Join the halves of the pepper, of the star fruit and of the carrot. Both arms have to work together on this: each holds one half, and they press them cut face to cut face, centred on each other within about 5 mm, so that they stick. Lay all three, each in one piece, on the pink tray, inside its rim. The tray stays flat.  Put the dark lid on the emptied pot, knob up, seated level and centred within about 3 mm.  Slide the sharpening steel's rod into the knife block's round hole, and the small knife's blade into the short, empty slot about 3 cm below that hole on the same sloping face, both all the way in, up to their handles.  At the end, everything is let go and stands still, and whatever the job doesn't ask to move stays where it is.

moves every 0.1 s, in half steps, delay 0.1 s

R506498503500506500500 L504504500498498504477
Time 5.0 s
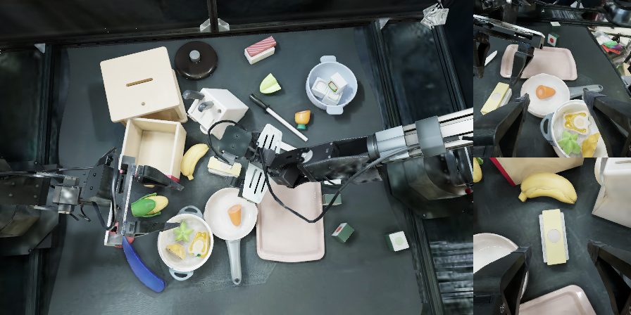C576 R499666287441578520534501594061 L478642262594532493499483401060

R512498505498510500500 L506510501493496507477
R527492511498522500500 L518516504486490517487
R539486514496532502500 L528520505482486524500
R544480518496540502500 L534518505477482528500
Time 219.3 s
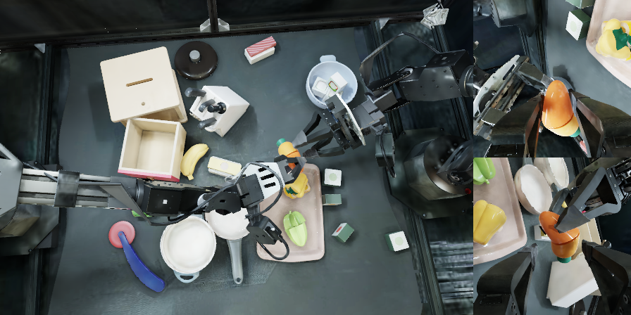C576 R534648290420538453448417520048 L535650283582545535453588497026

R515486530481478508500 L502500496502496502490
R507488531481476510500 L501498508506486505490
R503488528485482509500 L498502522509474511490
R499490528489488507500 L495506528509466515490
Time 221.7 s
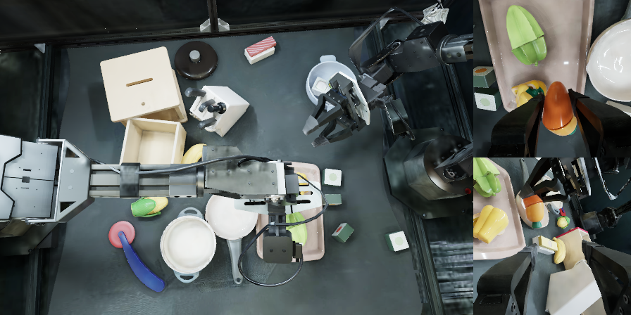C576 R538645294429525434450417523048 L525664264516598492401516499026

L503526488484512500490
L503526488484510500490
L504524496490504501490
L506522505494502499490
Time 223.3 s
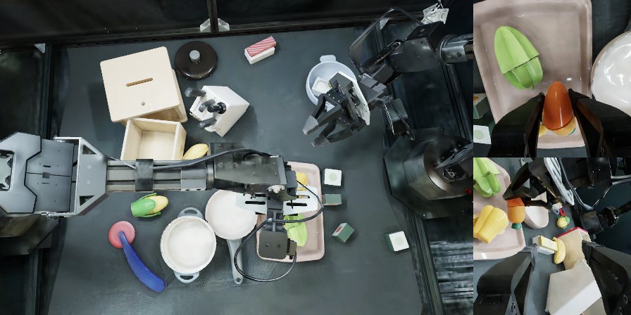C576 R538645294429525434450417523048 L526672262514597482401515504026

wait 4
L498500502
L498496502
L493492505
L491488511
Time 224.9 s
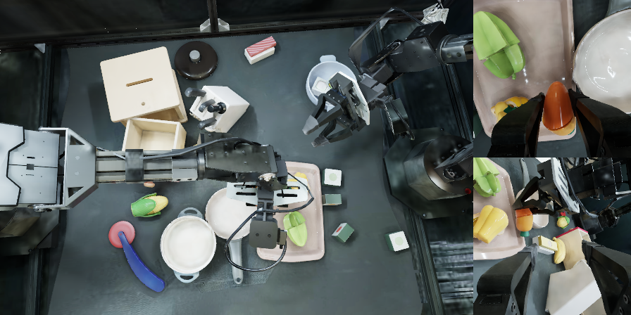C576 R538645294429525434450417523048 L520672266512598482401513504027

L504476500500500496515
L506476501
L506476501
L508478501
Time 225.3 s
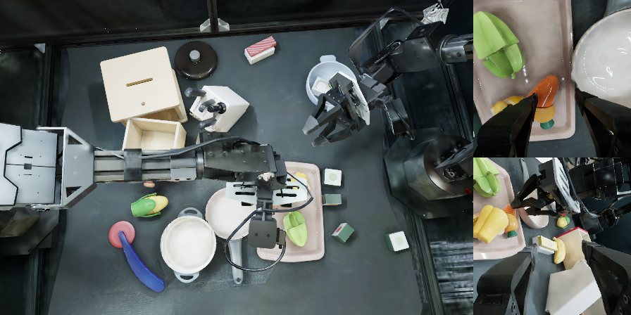C576 R538645294429525434450417523048 L520671265512598482401513504042

L506484501
L506488501
L504492500
L500486502
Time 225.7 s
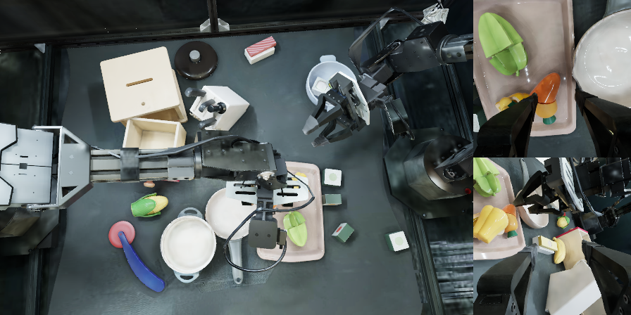C576 R538645294429525434450417523048 L521669266513597482401514504042

L498478504
L497446510
L495420514
L498414540500484500505
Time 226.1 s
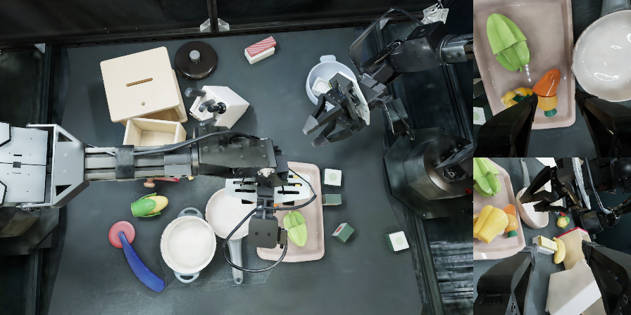C576 R538645294429525434450417523048 L520661266514597482401515505042

L502422562500472502505
L500442578500464504500
L500456582500464504500
L500474564500470504500
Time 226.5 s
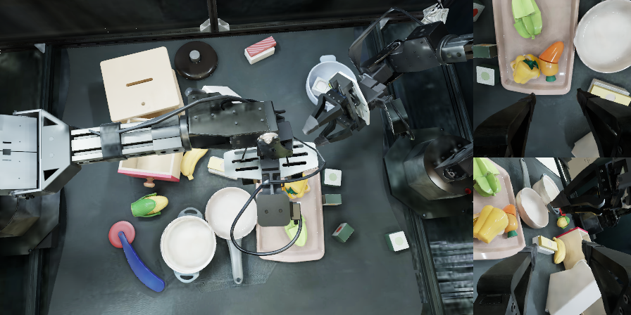C576 R538645294429525434450417523048 L521647278517597484402514486046

L494486562497470506500
L490496565497466508500
L491508551499474508500
L484514557499470508500
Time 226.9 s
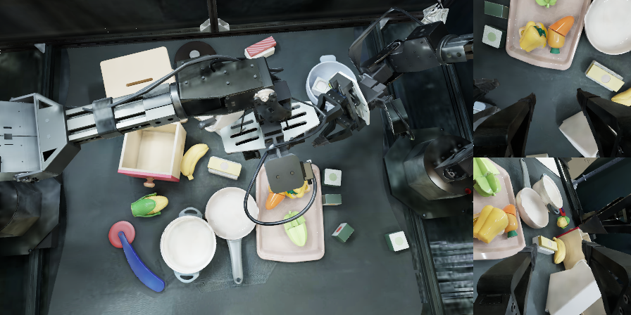C576 R538645294429525434450417523048 L520642288519597486406514470046

L480516560497464508500
L473514572497458508500
L468510581499456508500
L464508581499456506500
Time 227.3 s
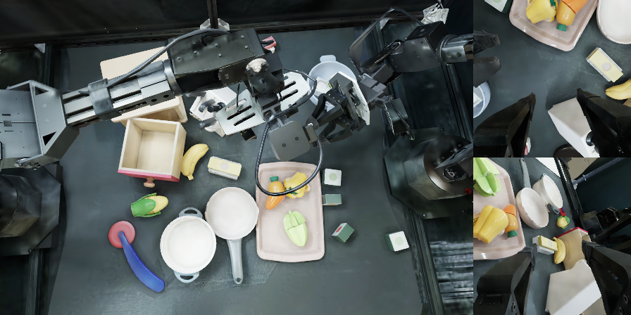C576 R538645294429525434450417523048 L517641300519598489414511450046

L465506575497456506500
L463506573497456506500
L461508571497456506500
L459510570499456508500
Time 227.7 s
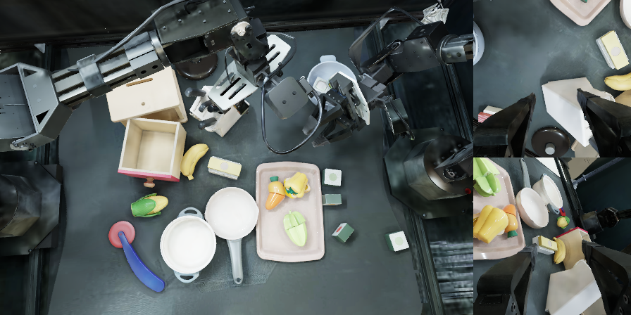C576 R538645294429525434450417523048 L512641314519598493431509428046

L459512570499456506500
L457514570499458506500
L455516570497458506500
L453516570497456506500
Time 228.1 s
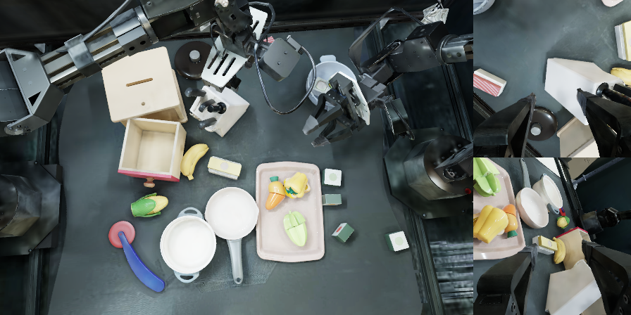C576 R538645294429525434450417523048 L504641328518598498455506411046

L453520568497456506500
L453522566499456508500
L451524566499456508500
L448532563497458506500
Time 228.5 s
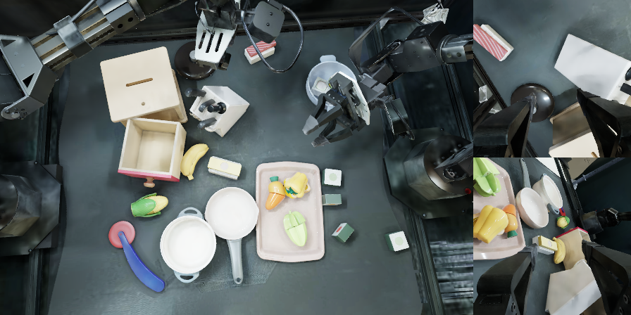C576 R538645294429525434450417523048 L496642341516599502482505402046

L444540563497458506500
L460534542497472506500
L458536534497474506500
L453546532497472506500
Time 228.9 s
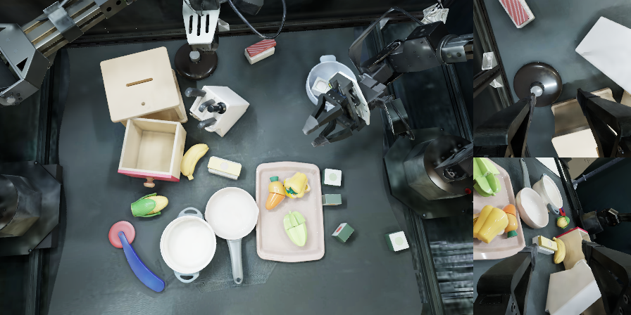C576 R538645294429525434450417523048 L488646351514599504502504400046

L455546526499474506500
L451542527500474504500
L453538524500478504500
L460536520500480504500
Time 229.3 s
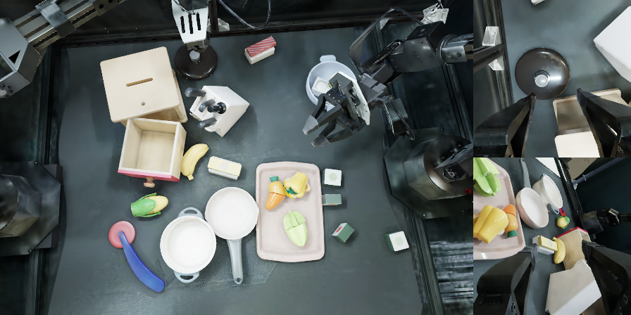C576 R538645294429525434450417523048 L480653356512599505518503402046

L466532515500484504500
L473530511500488504500
L479524506500492504500
L486524503498494502500
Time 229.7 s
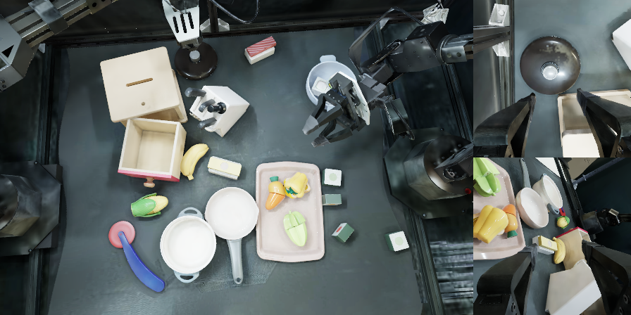C576 R538645294429525434450417523048 L476656358510599506525503403046

L490526499
L492526499500496502500
L492528499
L492528499498496504500
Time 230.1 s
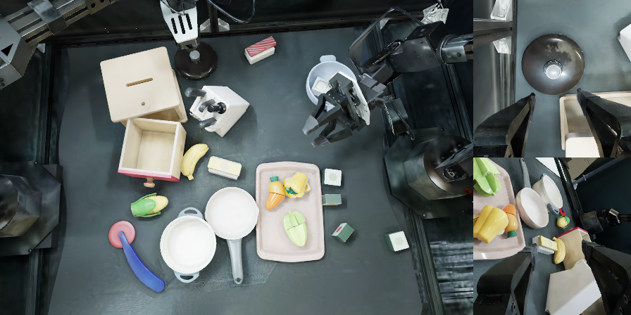C576 R538645294429525434450417523048 L475658359510599507527504404046

L492526499
L492524499
L494522497
L496522496
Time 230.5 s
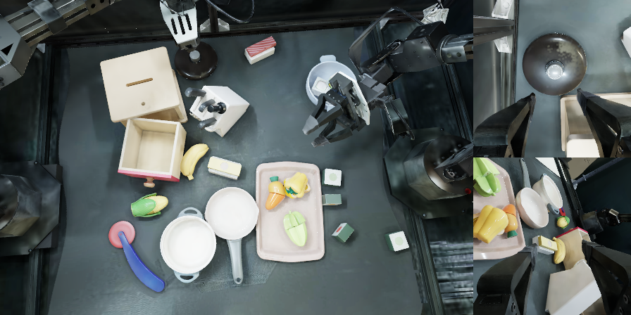C576 R538645294429525434450417523048 L475659360511599507529504404046

L496522496
L496522496
L496522496
L496520496
L496514498
L498508498
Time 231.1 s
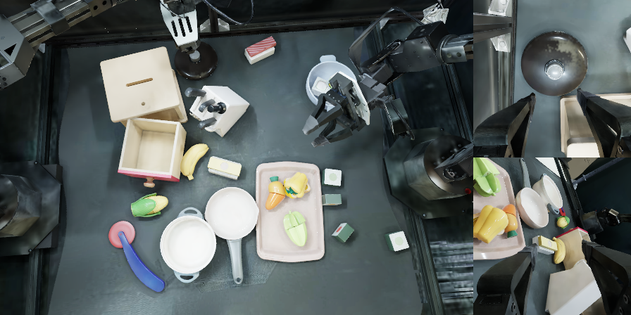C576 R538645294429525434450417523048 L474661359509599506529503404046

hold
hold
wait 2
L504514500
L508528503500498496500
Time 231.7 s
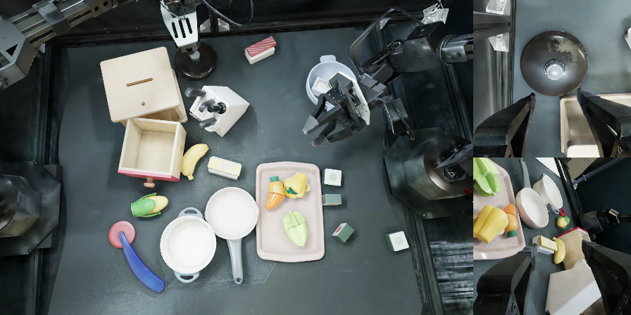C576 R538645294429525434450417523048 L474662359509599506529503404046

L510542501
L510546499
L508544501498500498500
L506530499
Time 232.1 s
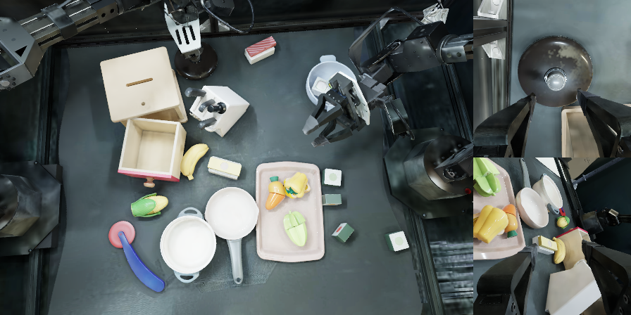C576 R538645294429525434450417523048 L475669360510599506529503404046

L504524498
L504522498
L504520498
L504520498
